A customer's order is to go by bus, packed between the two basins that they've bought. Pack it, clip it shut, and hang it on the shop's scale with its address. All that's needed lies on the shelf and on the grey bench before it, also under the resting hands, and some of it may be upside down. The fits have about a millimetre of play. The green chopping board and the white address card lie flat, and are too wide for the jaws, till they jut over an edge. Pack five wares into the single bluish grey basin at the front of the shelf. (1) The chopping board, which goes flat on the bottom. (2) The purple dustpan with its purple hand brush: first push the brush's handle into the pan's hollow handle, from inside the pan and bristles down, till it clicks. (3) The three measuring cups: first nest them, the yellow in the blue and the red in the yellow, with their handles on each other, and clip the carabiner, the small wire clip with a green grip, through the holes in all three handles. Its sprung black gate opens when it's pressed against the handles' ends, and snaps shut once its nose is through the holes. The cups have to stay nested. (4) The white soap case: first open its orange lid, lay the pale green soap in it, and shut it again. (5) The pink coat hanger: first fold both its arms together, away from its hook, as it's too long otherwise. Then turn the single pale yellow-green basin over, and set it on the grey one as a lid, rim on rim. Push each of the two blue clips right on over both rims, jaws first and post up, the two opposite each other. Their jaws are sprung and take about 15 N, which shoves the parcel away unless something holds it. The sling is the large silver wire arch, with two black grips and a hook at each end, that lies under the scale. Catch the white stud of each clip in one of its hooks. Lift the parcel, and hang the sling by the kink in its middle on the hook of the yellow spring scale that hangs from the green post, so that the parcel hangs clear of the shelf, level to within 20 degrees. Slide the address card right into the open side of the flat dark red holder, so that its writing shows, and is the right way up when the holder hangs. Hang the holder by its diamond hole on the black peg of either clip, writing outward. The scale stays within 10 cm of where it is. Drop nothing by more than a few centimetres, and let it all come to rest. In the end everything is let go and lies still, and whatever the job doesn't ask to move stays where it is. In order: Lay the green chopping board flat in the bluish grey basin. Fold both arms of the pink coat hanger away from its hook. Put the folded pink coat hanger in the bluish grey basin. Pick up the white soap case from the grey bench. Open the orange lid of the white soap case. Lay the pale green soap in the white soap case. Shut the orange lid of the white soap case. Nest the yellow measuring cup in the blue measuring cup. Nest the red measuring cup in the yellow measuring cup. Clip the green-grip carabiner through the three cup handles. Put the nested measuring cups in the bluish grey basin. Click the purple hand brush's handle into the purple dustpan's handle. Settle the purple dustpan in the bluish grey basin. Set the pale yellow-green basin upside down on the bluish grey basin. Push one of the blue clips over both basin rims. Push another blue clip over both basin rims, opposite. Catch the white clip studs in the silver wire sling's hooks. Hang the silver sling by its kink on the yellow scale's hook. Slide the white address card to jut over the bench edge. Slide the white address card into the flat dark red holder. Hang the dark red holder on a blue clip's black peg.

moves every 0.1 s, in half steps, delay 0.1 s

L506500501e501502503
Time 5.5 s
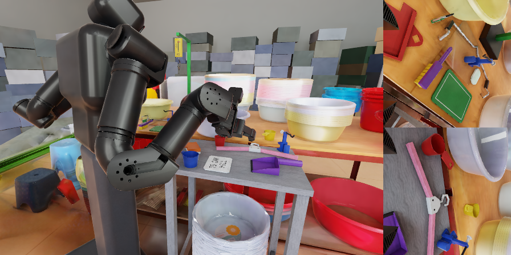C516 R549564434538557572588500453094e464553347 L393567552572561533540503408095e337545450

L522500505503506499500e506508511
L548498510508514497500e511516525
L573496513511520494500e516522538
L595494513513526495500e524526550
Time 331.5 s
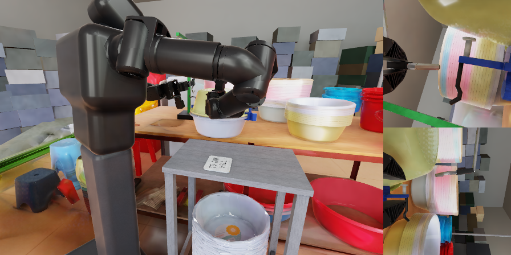C516 R561529490565500576576500435030e536502366 L504514571558482579421513560012e388506538

L501524474506502501490
L498524475506502501490
L499522473507502499490
L501524474507502499490
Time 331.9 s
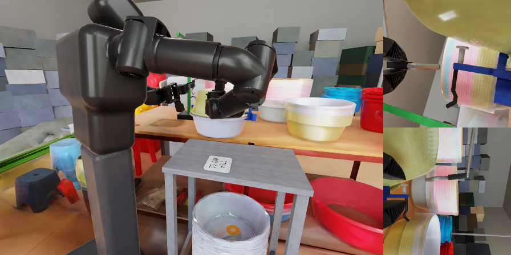C516 R561529490565500576576500435030e536502366 L504518566559477577422510562012e389508538

L501524474506502501490
L498522479504502500490
L498522484504502500490
L498522486506500501490
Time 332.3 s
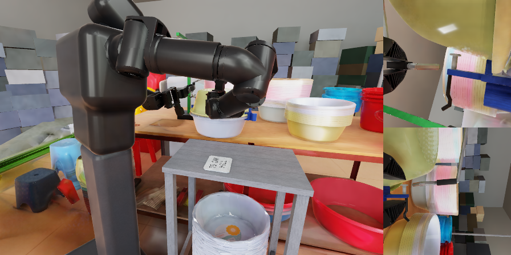C516 R561529490565500576576500435030e536502366 L504521562560473575423508564012e390511537

L496522485
L497522488504500500490
L497518488
L498520490504502502490
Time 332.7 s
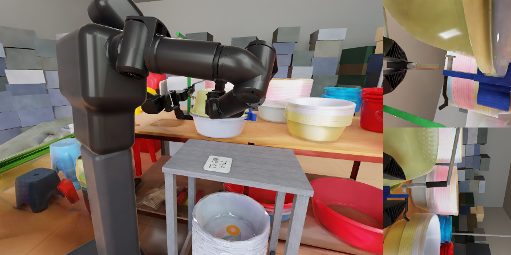C516 R561529490565500576576500435030e536502366 L503524559560470574423506564012e391513536

L498516490
L497516492502500501490
L498514490503500499490
L500512491
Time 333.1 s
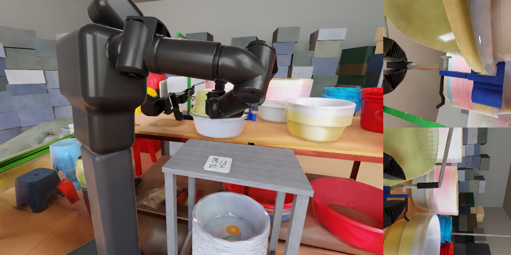C516 R561529490565500576576500435030e536502366 L503525558560468573424504565012e391514536

L499514493502500501490
L497512492
L496512494502500501490
L499510493
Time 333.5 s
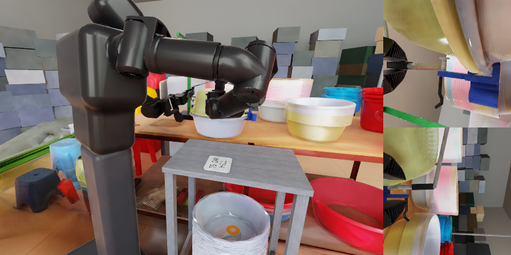C516 R561529490565500576576500435030e536502366 L503527557560467573424503565012e392515535

L499512493502502501490
L499512493
L496512494502500501490
L496510494503500499490
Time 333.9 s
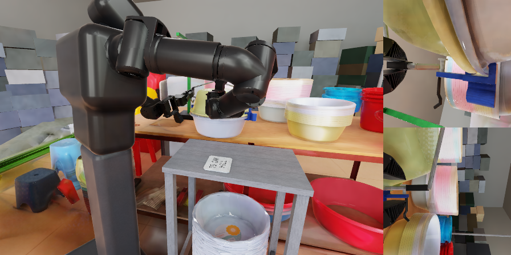C516 R561529490565500576576500435030e536502366 L502528556561466572424502565012e392516535

L499512493
L499514493502500501490
L499510493
L499508497
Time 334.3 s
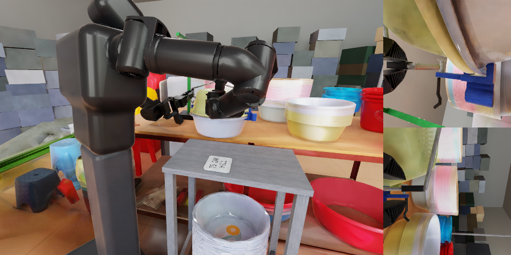C516 R561529490565500576576500435030e536502366 L502529555561464571424501565012e392517534

L499506497
L499504497
L500504496
L499504497
L499504497
L500504496
L499504497
L499504497
L500504496
L500504496
L499504497
L499504497
R512496516 L500504496
R521492527 L500504496
R523488528 L499504497
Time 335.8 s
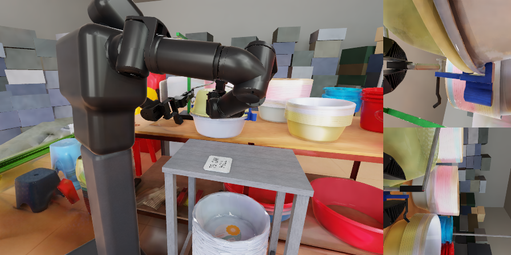C516 R563529493565500576576500435030e536502368 L502529555561464571424501565012e392517534

R513492515 L499504497
R511494514 L500504496
R513496515 L499504497
R513494515 L499504497
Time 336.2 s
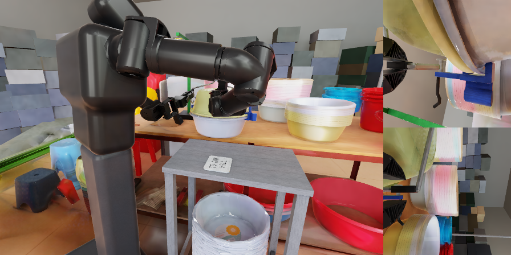C516 R566528496565500576576500435030e537502371 L502529555561464571424501565012e392517534

R510494511 L500504496
R509494510 L499504497
R509496509 L499504497
R509498509 L500504496
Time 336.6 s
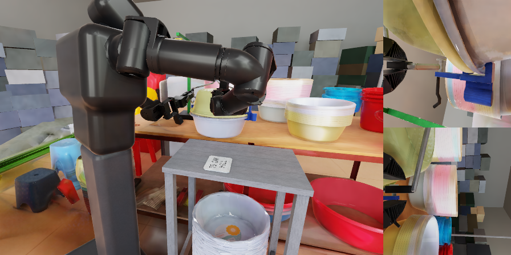C516 R567528498565500576576500435030e537502373 L502529555561464571424501565012e392517534

R509496510 L499504497
R509496510 L499504497
R507496505500498500471 L500504496
R504496502500498500471 L499504497
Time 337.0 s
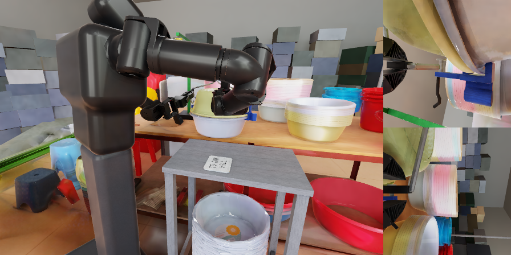C516 R568528500564500577577500436020e537502374 L502529555561464571424501565012e392517534

R503496499500500500481 L499504497
R503496499500502500489 L499504497
R503496499500502500489 L499504497
R503496499501500498489 L499504497
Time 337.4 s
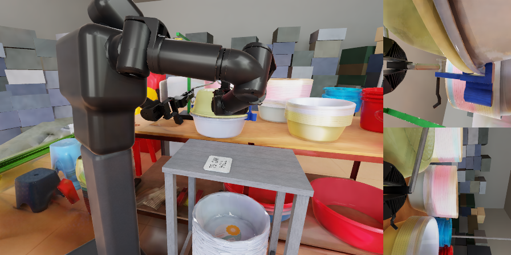C516 R568528500564500577577499436012e537502374 L502529555561464571424501565012e392517534

R503496499 L499504497
R503496499 L499504497
hold
R503496499
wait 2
R509498509 L507502510
R516500518 L515502520
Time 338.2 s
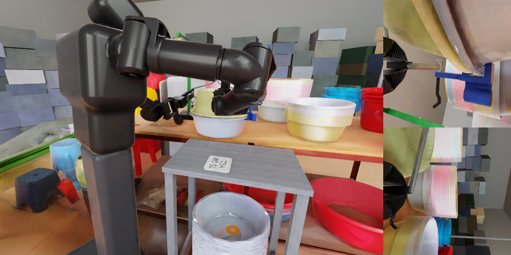C516 R569528500564500577577499436012e538502375 L503530555561465571424501565012e393517534

R518500523 L517500525
R516498522 L516498524
R516498522 L516498524502500501490
R515498520 L514496522
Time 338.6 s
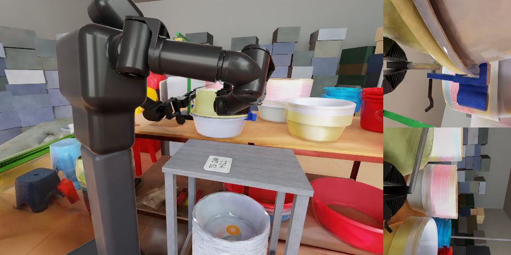C516 R573529504564500577577499436012e538503378 L506530559561465571425501566012e395518534

R514496517 L513496519
R512494516 L513494519
R510494513 L511494516
R510494513 L509494515
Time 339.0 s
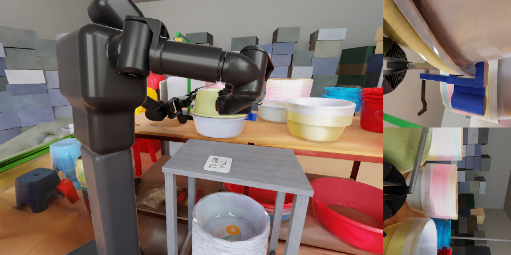C516 R575529507564500577577499436012e538503381 L509530562561465571425500566012e397518533

R510494513 L511492516
R510492513 L509492515
R507494510 L506492511
R507490510 L508488512
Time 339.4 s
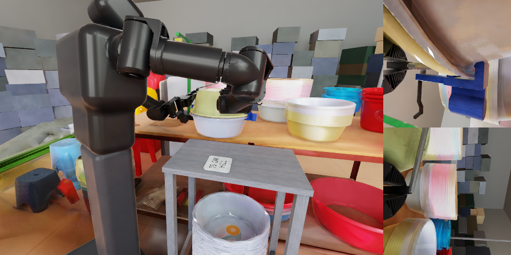C516 R577528509564500577577499436012e538503383 L510530564561465571425500566012e398518533

R510484513 L509484515
R507478510 L506478511
R503478503 L503478508
R499480502 L502478505
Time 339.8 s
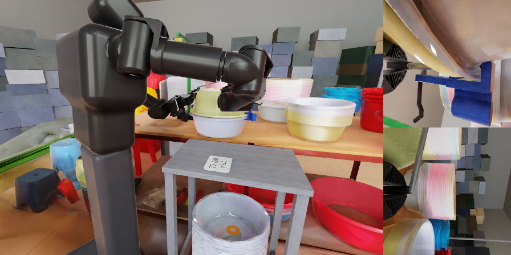C516 R578525511564500577577499436012e538502383 L512527566561465571425501566012e398517534

R499480502 L500478504
R498482504 L498482504
R498488504 L498488504
R499490502 L500490504
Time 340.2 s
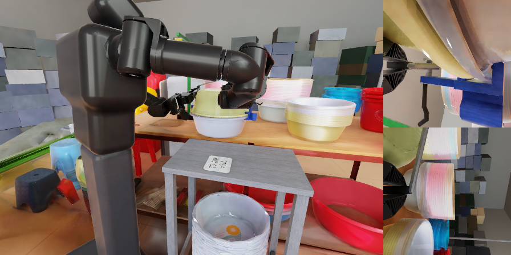C516 R578524511564500577577499436012e538501383 L512526566562465571425500566012e398515534

R499490502 L500490504
R499490502 L500490504
R499490502 L500490504
R499490502 L500490504
R498490504 L500492504
R499492502 L498492504
R499492502 L498494504
R499492502 L498494504
R499494502 L499494502
R499494502 L499494502
R499494502 L499494502
R499494502 L499494502
R499494502 L498494504
R499494502 L499494502
R500494500 L501496503
R500496500 L501496503
R500496500 L499496502
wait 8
R500492500 L500492500
R500484500 L500484500
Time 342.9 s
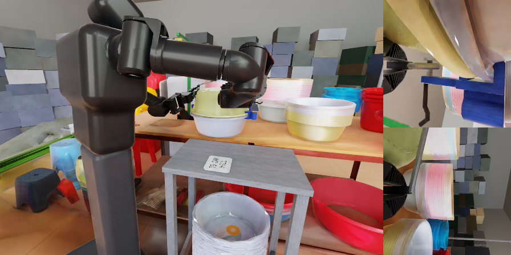C516 R578522511564500577577499436012e539501383 L512524566561465571425500566012e397515535

R500478500499502502490 L502476501
R500474500 L500474500
R500476500 L501476498
R498476499 L497476497
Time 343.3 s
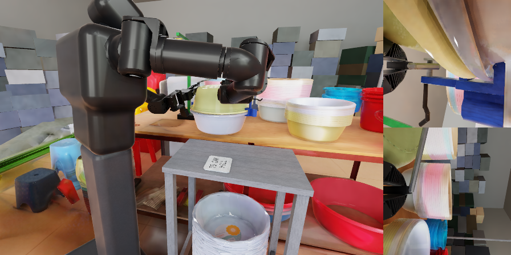C516 R578517511565500576576499435012e539498382 L512519566561464571424500565012e396512536

R496476500499498502490 L493476497
R495474502 L491474496
R496474500 L491476496500498500490
R490482502500498500490 L485484495
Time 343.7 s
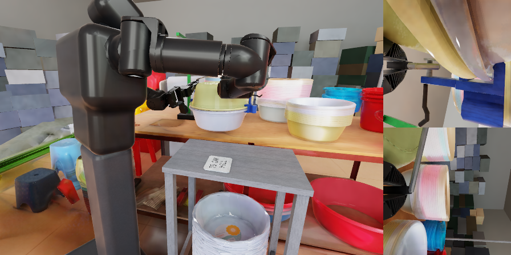C516 R576513511564501577577499436012e539496381 L510514566561464571424500565012e393509537

R485488504500496500490 L478488495500496500490
R482494505 L474494495
R482494505500496500490 L475494493499496502490
R484494506 L473494492499496502490
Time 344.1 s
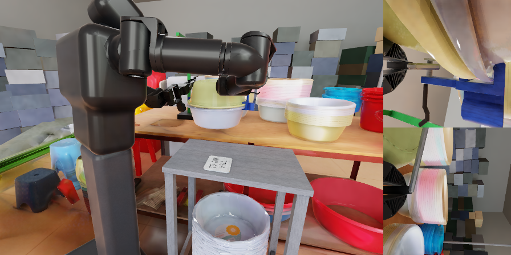C516 R573510512562500579579500438012e539495381 L504511565558465573422500562012e390508538

R486494507500496500490 L476494494500496500490
R484496506499496502490 L476496494502496501490
R482498505499496502490 L475498493
R482498507500496500490 L473498492499496502490
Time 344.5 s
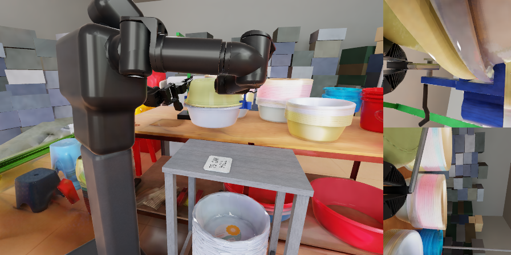C516 R569509513559500581581500441012e539495381 L499510564556464575420500560012e386506538

R482498507500496500490 L473500492
R482496507500496500490 L473500492500496500490
R482496507500494500490 L472500494500496500490
R482498507 L472500494499496502490
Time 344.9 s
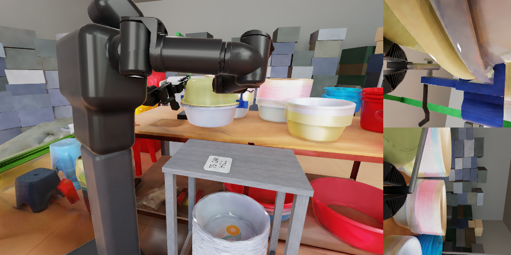C516 R565508515556500583583500444012e539495381 L493509563553464577418500557012e382505539

R482498507500496500490 L472500494499496502490
R481498509500496500490 L472500494502494501490
R481498509498496499490 L472500494
R481498509497496501490 L472500494499496502490
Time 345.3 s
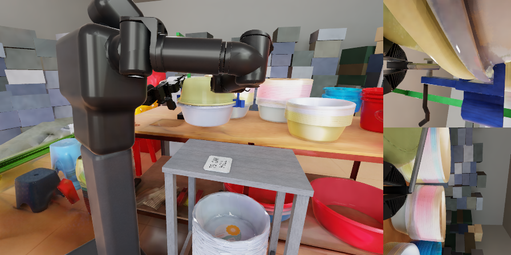C516 R560507517553500585585500447012e539494382 L487508562551464578416500554012e378504539

R483498508499496502490 L474502495
R483500510500496500490 L476502496500496500490e478512495
R482500512500494500490 L473502497500494500490e476514494
R479500513 L471502496499494502490
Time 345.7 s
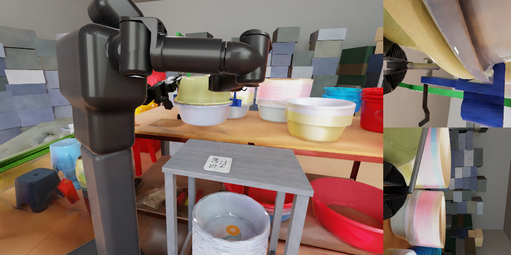C516 R556506519550500586586500450012e539494383 L482507562548464580414500551012e374505538

R479500513500496500490 L470502498
R479500513500494500490 L471502496500496500490
R483500510 L476504496500496500490
R483502510499496502490 L476506496499496502490
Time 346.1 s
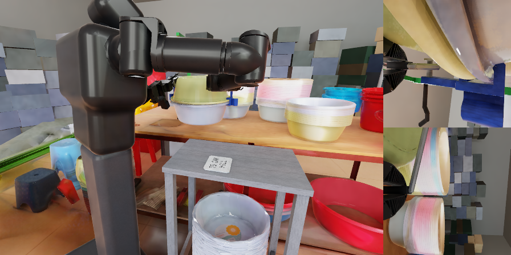C516 R552506521547499588588500453012e539494385 L476506562545464581413500548012e370505537

R481502513499496502490 L473506497499494502490
R480502515500494500490 L470506498e475512491
R480502515 L470506498499496502490e472512490
R480502515500496500490 L470506498499494502490
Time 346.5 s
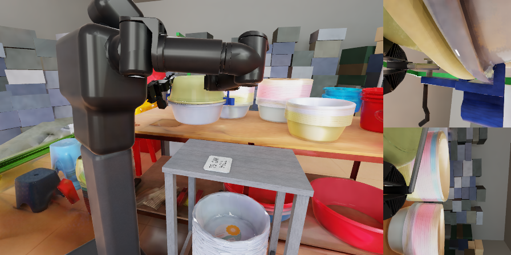C516 R547505524544499590590500456012e539494387 L470506562542464583411500545012e366505537

R484504511497496501490 L479506497
R484504511497496501490 L479506497499496502490
R480502515500496500490 L474504499
R479504519500494500490 L470506500499496502490
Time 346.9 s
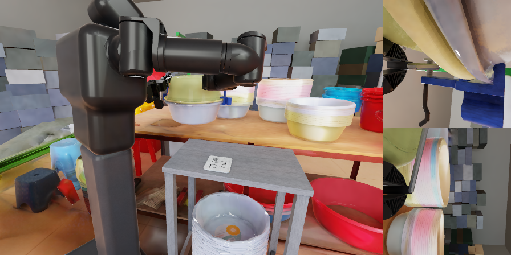C516 R543505526541499591591500459012e539494389 L465506562539464585409499542012e362505535

R479504517 L470508498499494502490
R480506515499496502490 L473508497e478510490
R486506511 L481508498499498502490e481512489
R485506513500496500490 L480508500499496502490
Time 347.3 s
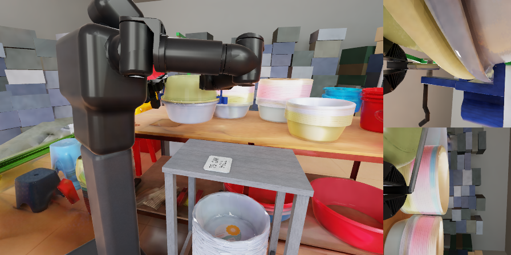C516 R539505529538499593593501462012e539494392 L459506562536464586408499539012e358505534

R482506516500494500490 L475508498499494502490
R479506519499494502490 L472506499
R479506519499494502490 L471506500499496502490
R479506517 L471508500499494502490
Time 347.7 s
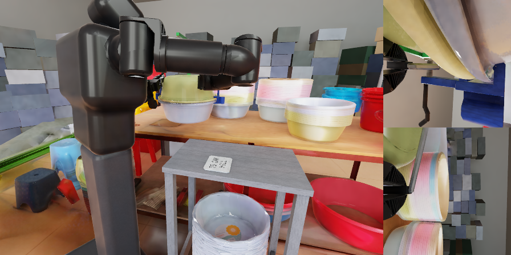C516 R535505533534499594594501466012e539495395 L453505562533463587406499535012e354504533

R486506511497498501490 L481508498
R486506511498496499490 L481508498499498502490
R482504516500496500490 L477508498499496502490
R479504517500496500490 L474508499499494502490
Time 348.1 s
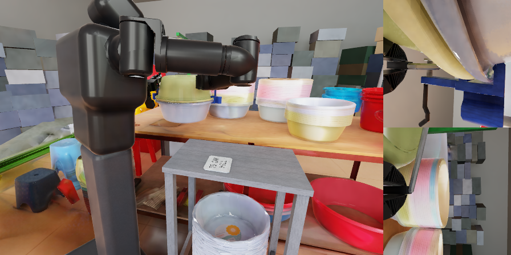C516 R531505536531499595595500469012e538495397 L449505563530463588405499532012e351503531

R483506514499496502490 L477508498e481506489
R483506514499496502490 L479508497499498502490e481506489
R485506513 L481508498499496502490
R491506509499498502490 L486506498
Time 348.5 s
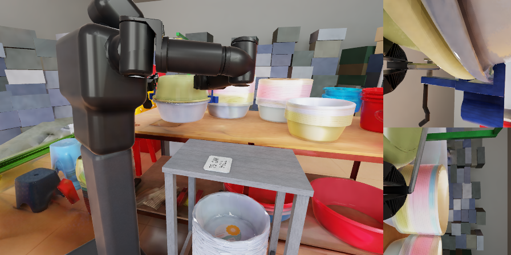C516 R527505539528498596596501472012e538495400 L444506563527463589404499529012e348503530

R491506509499496502490 L487506499
R490506509 L487506499499498502490
R491506509 L488508497
R492506508500498500490 L488508497499498502490
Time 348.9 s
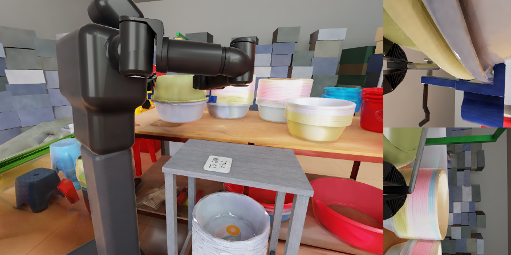C516 R524505540526498596596501474012e537495402 L441505563526463589404499528012e346502529

R492506508 L490508498
R495506507 L492508499
R495506507 L492508499499498502490
R496506505497498501490 L493508497
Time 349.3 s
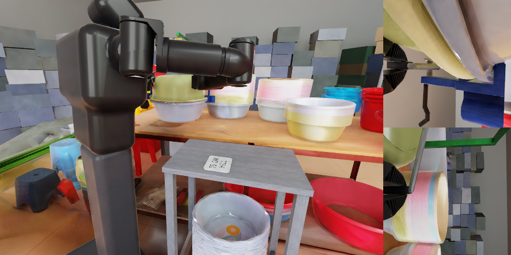C516 R523505541525498597597500475012e537496403 L439505563525463589404499526012e345501528

R496506505 L493508497
R496504505 L495506498
R496504505 L495506498499498502490
R498504505500498500490 L495506498
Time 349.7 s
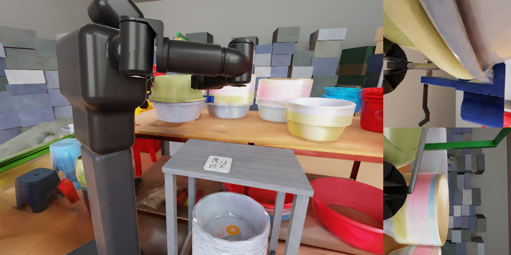C516 R521505542524499597597501476012e537496404 L438505563524463590403499525012e344501528

R497504507 L495506498
R495506507 L492508499
R496506505 L492508499499498502490
R496506505 L495508498
